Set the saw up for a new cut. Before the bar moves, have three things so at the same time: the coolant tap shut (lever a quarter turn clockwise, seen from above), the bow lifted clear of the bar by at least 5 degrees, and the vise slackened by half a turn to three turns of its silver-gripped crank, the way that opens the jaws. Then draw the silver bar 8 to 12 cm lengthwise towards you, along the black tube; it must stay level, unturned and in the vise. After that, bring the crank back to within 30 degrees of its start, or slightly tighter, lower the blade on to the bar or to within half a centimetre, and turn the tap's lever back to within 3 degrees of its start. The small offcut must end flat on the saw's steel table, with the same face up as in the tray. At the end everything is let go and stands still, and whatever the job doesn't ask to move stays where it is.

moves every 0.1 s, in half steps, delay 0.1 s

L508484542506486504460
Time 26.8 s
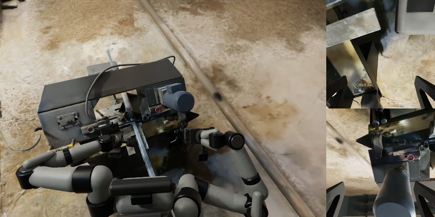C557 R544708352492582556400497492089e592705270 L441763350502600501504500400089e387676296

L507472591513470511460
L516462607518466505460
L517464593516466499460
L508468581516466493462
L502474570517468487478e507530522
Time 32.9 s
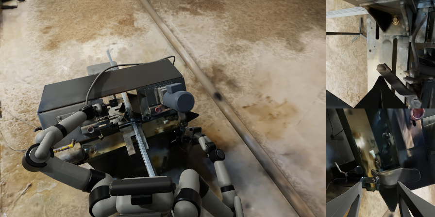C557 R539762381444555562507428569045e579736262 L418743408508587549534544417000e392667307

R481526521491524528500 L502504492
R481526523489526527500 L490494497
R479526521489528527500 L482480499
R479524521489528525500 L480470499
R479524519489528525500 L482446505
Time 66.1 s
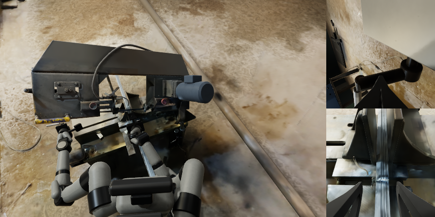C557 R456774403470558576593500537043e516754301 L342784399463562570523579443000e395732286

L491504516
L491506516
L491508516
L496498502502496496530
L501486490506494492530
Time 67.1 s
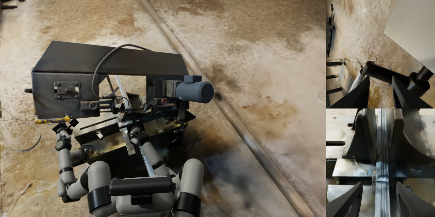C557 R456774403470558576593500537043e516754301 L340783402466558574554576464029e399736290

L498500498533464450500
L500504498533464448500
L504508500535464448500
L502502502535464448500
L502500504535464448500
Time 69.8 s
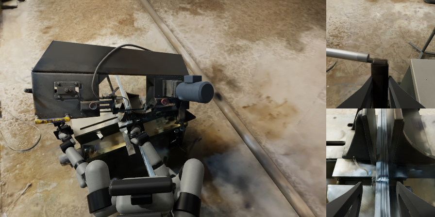C557 R456774403470558576593500537043e516754301 L338786405464543583592500540017e417742306

L502500500500500500493
L500500498500500500493
L500500498500500500495
L500504498498500500495
L498506498498500500504
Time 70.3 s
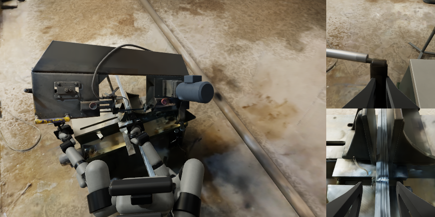C557 R456774403470558576593500537043e516754301 L338786405464543583592500540013e417741306

L498506498496500500500
L500504502496500498500
L500504506494500498500
L500506506492500498500
L500506508492500496500
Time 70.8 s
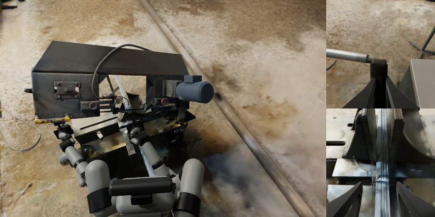C557 R456774403470558576593500537043e516754301 L338787406465545582592500540013e416740307

L496506506492500496500
L496506506490500495500
L498506506490500497500
L498506506492500498500
L496506506492500498500
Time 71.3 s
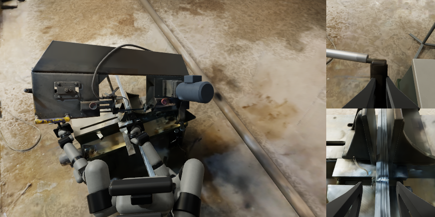C557 R456774403470558576593500537043e516754301 L338789407467553578592500539013e414736311

L496506506492500498500
L498504506494500498500
L496504504494498498500
L496504504
L496504502
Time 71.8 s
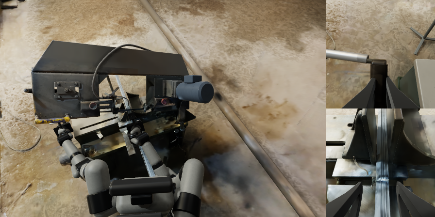C557 R456774403470558576593500537043e516754301 L337790408468558575592499539013e411730315

L494502502
L496502500
hold
hold
L496502498
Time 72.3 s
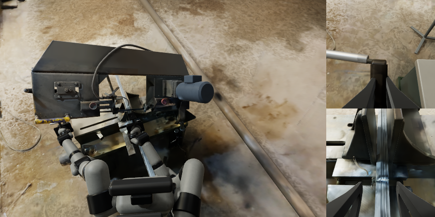C557 R456774403470558576593500537043e516754301 L337791409468559574592500539013e411728317

L496502498
hold
hold
hold
R500526508
R501550516
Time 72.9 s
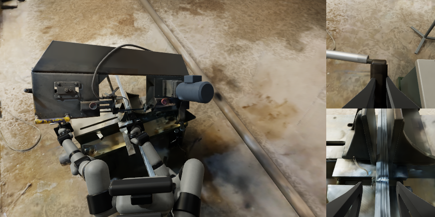C557 R456774403470557576593500537043e516754300 L337791409468559574592500539013e411727317

R501556516
R499538514e473502489
R497514510502500500495e473502487
R494502502500500502495
R494498502500500502492
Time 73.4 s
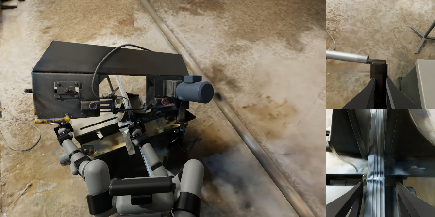C557 R457785406471558576593499536040e514754299 L337791409468559574592500539013e411727317

R494496502502500502492
R494496502502498502492
R496498502500500500492
R498498502500500500492
R500498500500500500492
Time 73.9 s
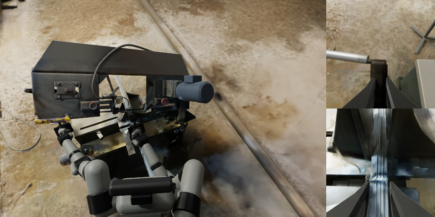C557 R456785406470558576593500537025e513754299 L337791409468559574592500539013e411727317

R500498500500500500492
R502500500500500500495
R500500500500500500495
R502500494500500500506
R503500488
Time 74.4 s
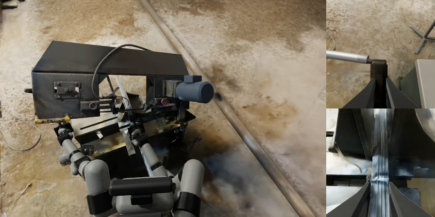C557 R456785406470558576593500537023e513754299 L337791409468559574592500539013e411727317

R502496492e508502496 Le500500500
R505498484
R507500472
R505498478e517506489 Le500500500
R505498472
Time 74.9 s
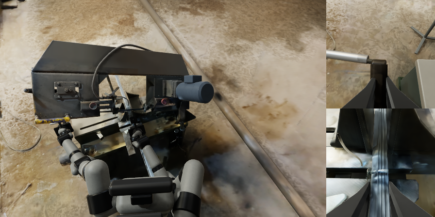C557 R457784403470558576593500537023e516755296 L337791409468559574592500539013e411727317

R510500464
R514498457
R512498457
R512498455
R512498457500498500500
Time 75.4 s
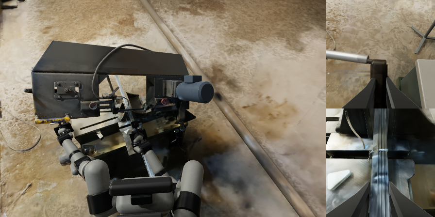C557 R460784394470558576593500537023e520757290 L337791409468559574592500540013e411727317

R512498455500496500500
R512498457500494500500
R508498458
R508500462500494500500e518504467
R501498476e517502483 Le500500500
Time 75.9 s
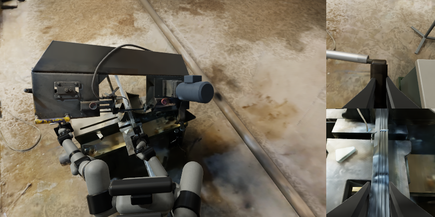C557 R464784385468558575592499539024e526759283 L337791409468559574592500540013e411727317

R499500482
R499500482
R499498486
R497498490
R496498494500498500521
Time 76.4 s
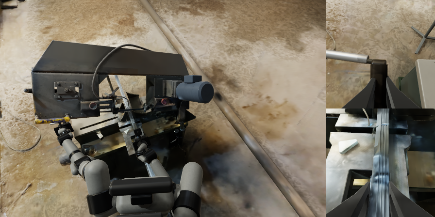C557 R465784382467557575592499540024e529759280 L337791409468559574592500540013e411727317

R496498494500498500521
R498500496500500500514
hold
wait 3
R504480494500494500500
R509458490500486500500
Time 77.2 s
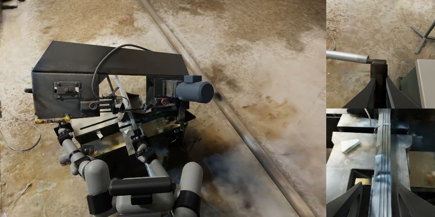C557 R465784381467558575591499541044e529759280 L337791409468559574592500540013e411727317

R511434489500480500500
R511418489500478500500e514498507
R502446494502486502500e498500500
R500486500
R496508498
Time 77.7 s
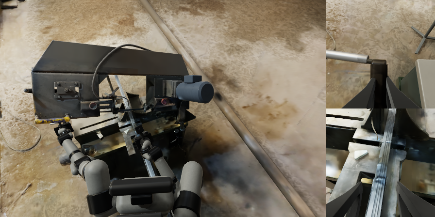C557 R467769379458557571585499552044e534758281 L337791409468559574592500540013e411727317

hold
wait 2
L502500500500500500490
L498498498
L496500492
L494494494
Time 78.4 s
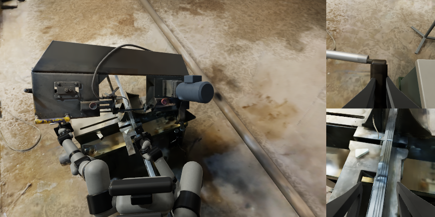C557 R467770378457557570585499552044e534758281 L337791409468559574592500539013e411728316

L495492490504500500490
L489490483e505530476
L491490483508500500490
L489496479508498502490
L482488471514496505490e510540462
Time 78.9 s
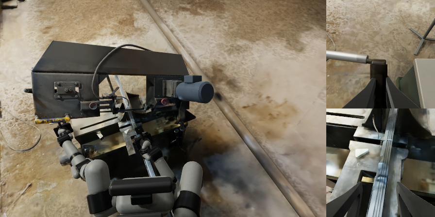C557 R467770378457557570585499552044e534758281 L337790408468556576592500538013e411731314

L487492473512498505490
L478478463518494507490e517556449
L480482459520496507490e517554447
L478474455526494509490e523568435
L483468451533494512490e532584426
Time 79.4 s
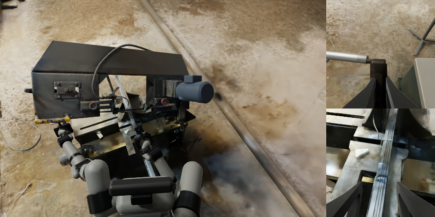C557 R467770378457557570585499552044e534758281 L337790408469555578593500537012e412732313

L483472449529496514490e530576427
L481472443529494514490e530574427
L484500457510494507490
L482498469506494506490
L482498467506494504490
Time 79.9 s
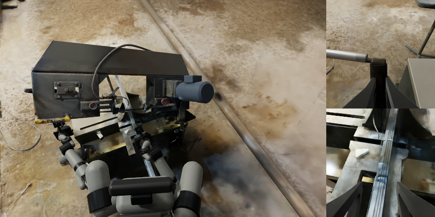C557 R467770378457557570585499553044e534758281 L339786405467538586593499537012e417743304

L484500465506494504490
L484500465504494504490
L484502465502494504490
L486502467502494502490
L486504467504494502490
